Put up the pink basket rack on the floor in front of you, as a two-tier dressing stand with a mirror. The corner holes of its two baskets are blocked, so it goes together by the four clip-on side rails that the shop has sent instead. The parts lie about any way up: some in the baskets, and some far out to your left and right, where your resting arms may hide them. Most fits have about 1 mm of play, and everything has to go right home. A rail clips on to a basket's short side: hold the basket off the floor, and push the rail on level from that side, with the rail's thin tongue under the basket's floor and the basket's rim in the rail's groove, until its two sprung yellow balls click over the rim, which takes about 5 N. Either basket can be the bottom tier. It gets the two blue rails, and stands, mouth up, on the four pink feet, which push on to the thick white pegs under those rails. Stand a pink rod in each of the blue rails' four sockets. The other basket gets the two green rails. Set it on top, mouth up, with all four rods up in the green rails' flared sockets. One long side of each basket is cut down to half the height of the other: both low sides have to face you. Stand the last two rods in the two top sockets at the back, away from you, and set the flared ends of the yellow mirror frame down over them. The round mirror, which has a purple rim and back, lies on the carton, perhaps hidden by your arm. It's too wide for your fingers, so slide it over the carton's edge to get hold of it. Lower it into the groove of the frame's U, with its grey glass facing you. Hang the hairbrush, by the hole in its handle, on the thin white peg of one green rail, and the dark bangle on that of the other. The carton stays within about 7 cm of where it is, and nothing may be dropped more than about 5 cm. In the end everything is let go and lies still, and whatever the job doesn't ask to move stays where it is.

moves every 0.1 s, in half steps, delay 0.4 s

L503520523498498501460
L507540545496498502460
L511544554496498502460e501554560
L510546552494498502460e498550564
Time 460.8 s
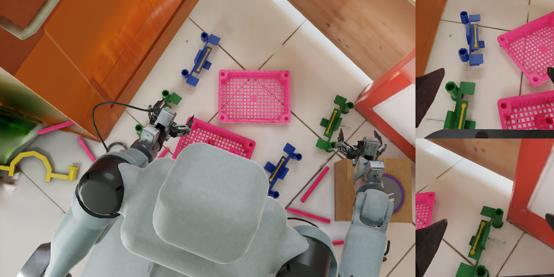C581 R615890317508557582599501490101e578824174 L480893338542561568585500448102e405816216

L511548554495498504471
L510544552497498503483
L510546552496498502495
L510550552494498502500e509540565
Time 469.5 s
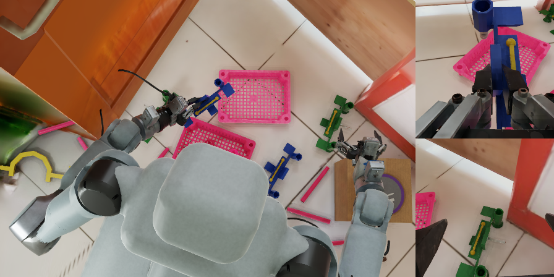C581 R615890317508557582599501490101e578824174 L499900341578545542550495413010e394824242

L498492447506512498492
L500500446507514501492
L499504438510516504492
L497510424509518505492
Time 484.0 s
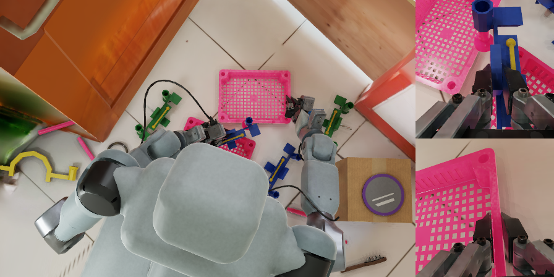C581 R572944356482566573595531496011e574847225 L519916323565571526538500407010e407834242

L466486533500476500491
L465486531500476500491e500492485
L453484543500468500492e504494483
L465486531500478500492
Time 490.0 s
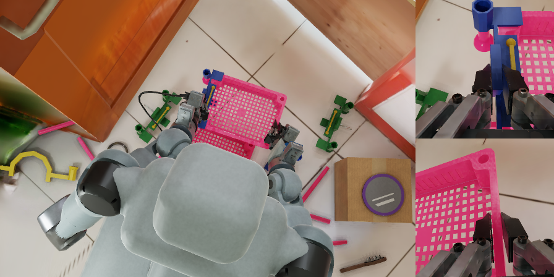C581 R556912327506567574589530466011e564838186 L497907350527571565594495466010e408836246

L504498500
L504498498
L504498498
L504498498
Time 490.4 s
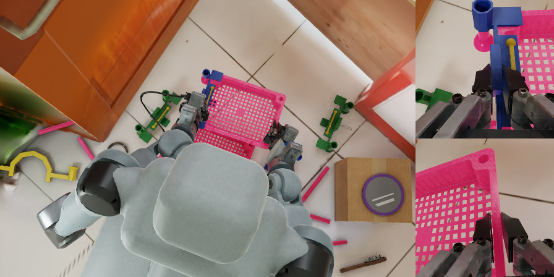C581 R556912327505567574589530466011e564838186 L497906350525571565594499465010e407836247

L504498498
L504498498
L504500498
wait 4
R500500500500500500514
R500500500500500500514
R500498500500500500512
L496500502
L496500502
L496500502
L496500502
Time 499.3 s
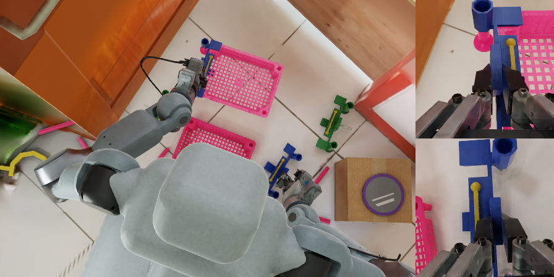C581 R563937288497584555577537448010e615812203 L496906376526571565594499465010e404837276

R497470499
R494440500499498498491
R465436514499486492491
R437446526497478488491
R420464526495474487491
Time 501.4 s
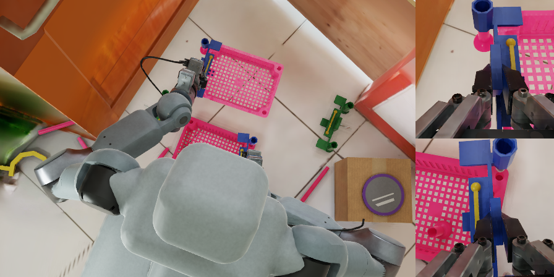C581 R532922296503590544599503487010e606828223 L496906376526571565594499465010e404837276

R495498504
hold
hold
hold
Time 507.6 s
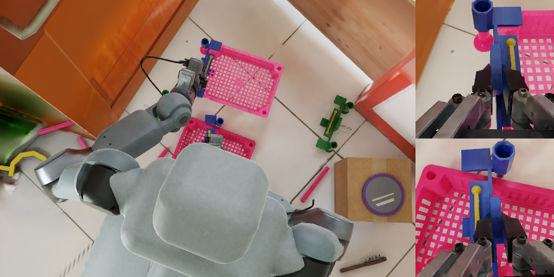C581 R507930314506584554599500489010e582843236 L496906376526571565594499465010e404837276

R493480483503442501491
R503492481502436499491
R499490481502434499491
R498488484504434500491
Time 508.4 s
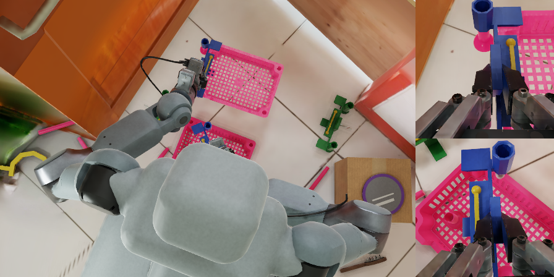C581 R505921307472583548587502549010e605827244 L496906376526571565594499465010e404837276

R506496483502436499491
R507498484504436498491
R504498483504436498491
R504498490504452498491
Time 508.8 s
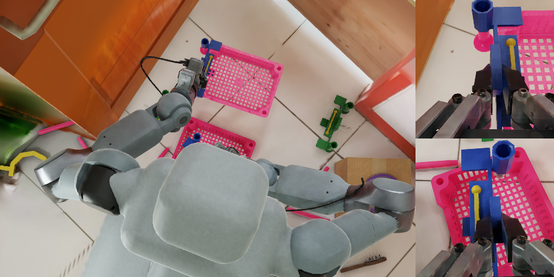C581 R504920301452583529555502584010e613813257 L496906376526571565594499465010e404837276

R506498498502468499491
R503500497502478499491e490478534
R501498502502484499491
R499498503502492499491
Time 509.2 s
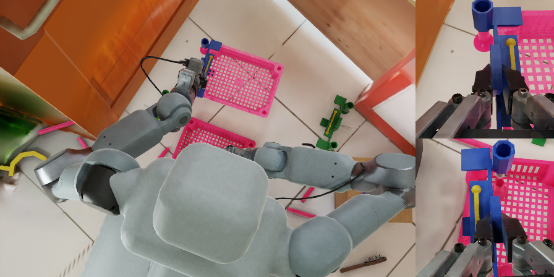C581 R504919297444582508515501599010e614803270 L496906376526571565594499465010e404837276

R500498506
R500498504
R497496503
R497496503
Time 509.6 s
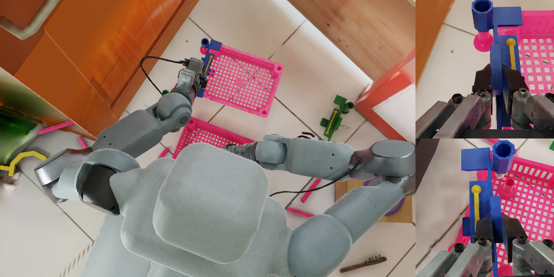C581 R505920296444583501503501600010e613799275 L496906376526571565594499465010e404837276

R498496505
R497496503
R497496503
R497496503
R497496503
R497496503
R499498503
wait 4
R501510519
R502520536497500499491
R504526531
R502524514
R501520497
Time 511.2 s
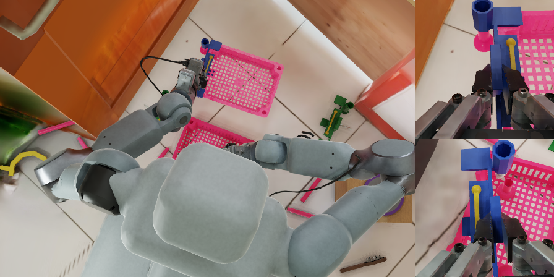C581 R505920297444583502503500600010e612799276 L496906376526571565594499465010e404837276

R500514496
R500512496
R498512496
R498510494
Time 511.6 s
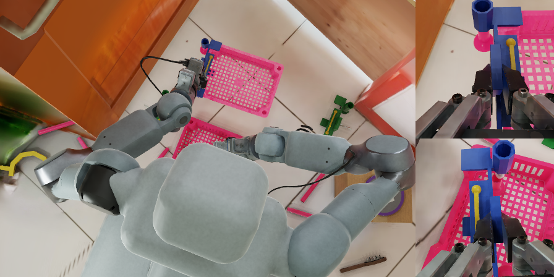C581 R505924302444583501503500600010e609801278 L496906376526571565594499465010e404837276

R498510496
R498510496
R500514496
R504520494
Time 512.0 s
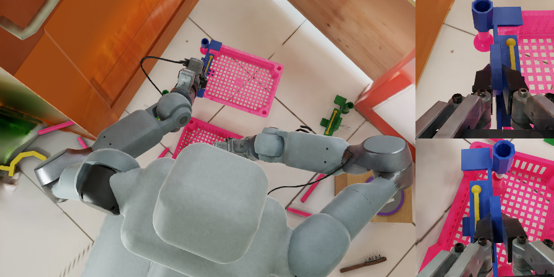C581 R505926302444583501503500600010e609802278 L496906376526571565594499465010e404837276

R507524495
R507518495
R506518493
R507522495
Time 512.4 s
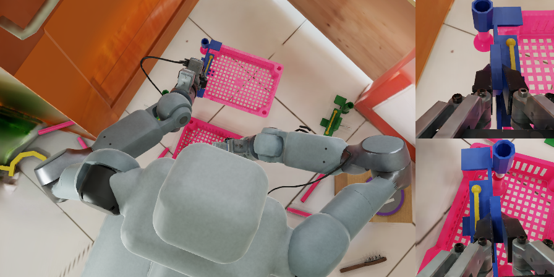C581 R504927302443582501503500600010e608803278 L496906376526571565594499465010e404837276

R507522495
R506522493
R510528494
R512526493
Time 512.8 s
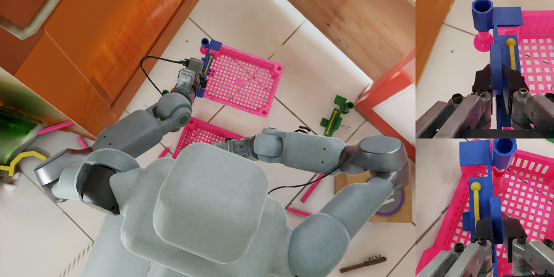C581 R504929302443582501503500600010e607804278 L496906376526571565594499465010e404837276

R500500500500500500491
R500500500
R504502498
R504502498
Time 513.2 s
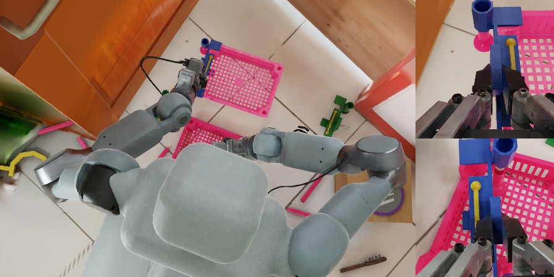C581 R503929303442581502502500600010e606805279 L496906376526571565594499465010e404837276

R504502498
R503492497500500494491
R505480496498500490491
R502472495499500487491
R501470493498502486491
R499472492498502484491
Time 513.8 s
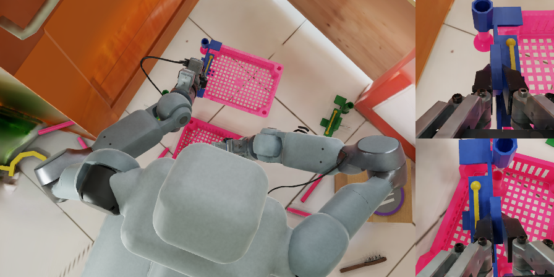C581 R503929302443582502502500600010e607804279 L496906376526571565594499465010e404837276

R498472494499500481491
R495488498500500489491
R491502499e487492521
R499510498e488490518
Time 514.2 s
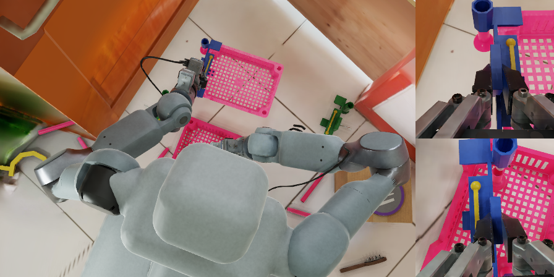C581 R505925301454589501504501600010e607801281 L496906376526571565594499465010e404837276

R504506498
R504502500
hold
hold
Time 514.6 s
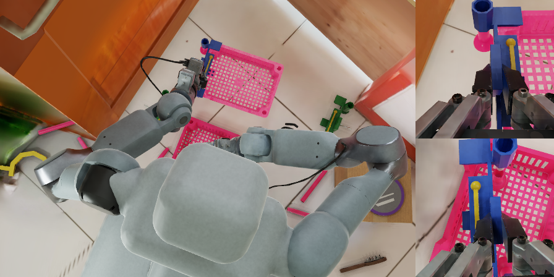C581 R504923301457590501504500600010e605800284 L496906376526571565594499465010e404837276

R502506499
R504510498
R502512499
R499512498
R499510498e490496513
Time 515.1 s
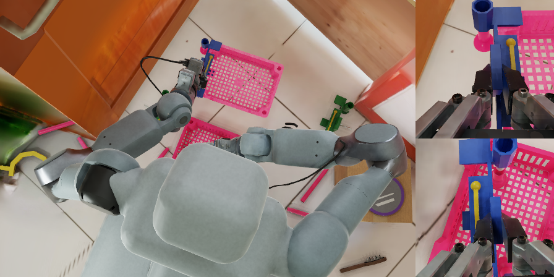C581 R505924301458591501504500600010e604799285 L496906376526571565594499465010e404837276

R501508497e490494513
R502506499
R503506501
R500506500
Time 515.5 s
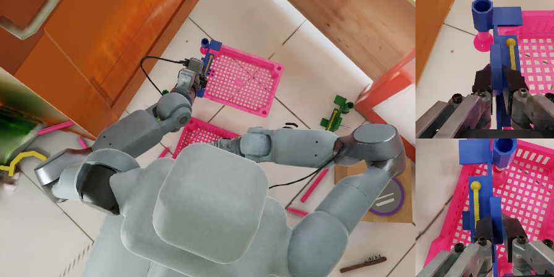C581 R505926301457590501504501600010e604799286 L496906376526571565594499465010e404837276

R497506499
R497508497
R498510496
R501508497
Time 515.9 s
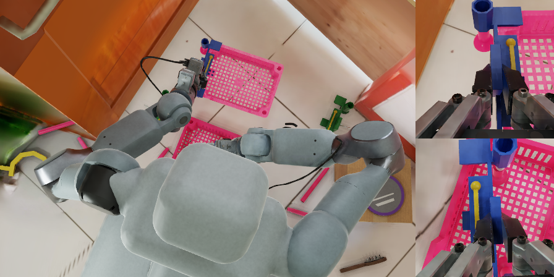C581 R506927301458591501504500600010e603799287 L496906376526571565594499465010e404837276

R499504498
hold
hold
hold
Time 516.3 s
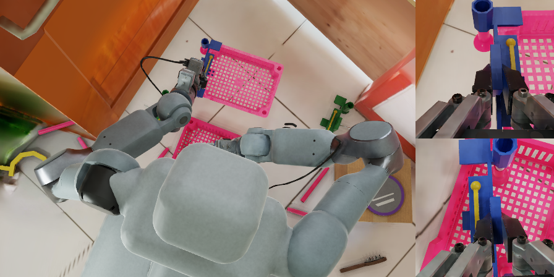C581 R505928301458591501504501600010e602800287 L496906376526571565594499465010e404837276

hold
hold
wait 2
R500506500
R502512499
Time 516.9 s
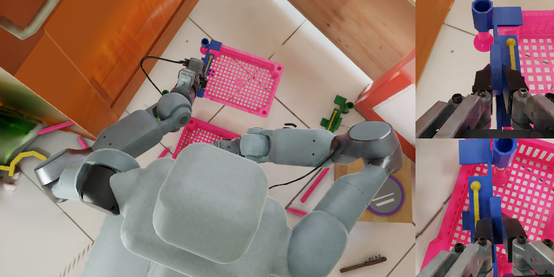C581 R505928301458591501504501600010e602800287 L496906376526571565594499465010e404837276

R502516499
R502518499
R502512499
R502512499
R501512497
R503512497
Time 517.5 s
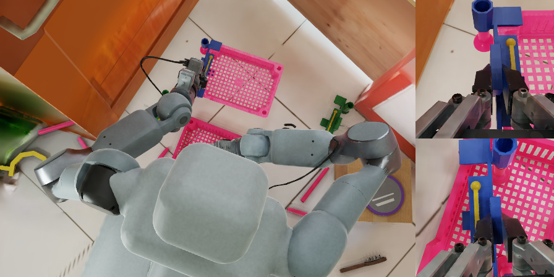C581 R505931301458591501504500600010e601801287 L496906376526571565594499465010e404837276

R502510499
R502506499
R504504498
R504504498
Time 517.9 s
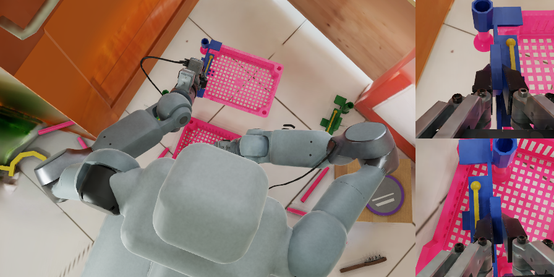C581 R505933301458591501504500600010e600802287 L496906376526571565594499465010e404837276

R504504498
R504504498
R504502498
R504502498
R504502498
R504502498
R504502498
R504502498
R504502498
R504502498
R504472498
R502442499
R493442503
R490436506500502504491
R500428506500506504491 Le490492517
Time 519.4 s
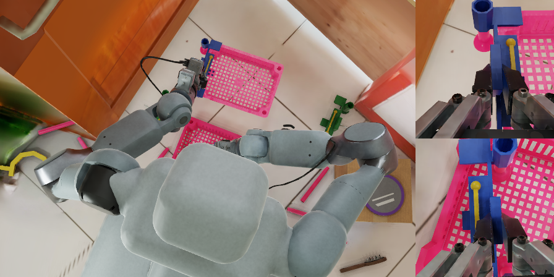C581 R506932300459591501504501600010e601801287 L496906376526571565594499465010e404837276

R501430513502506504491 Le489490520
R503432514502512504491e524448501
R513428516502518504491e528442495
R525424518503518501491
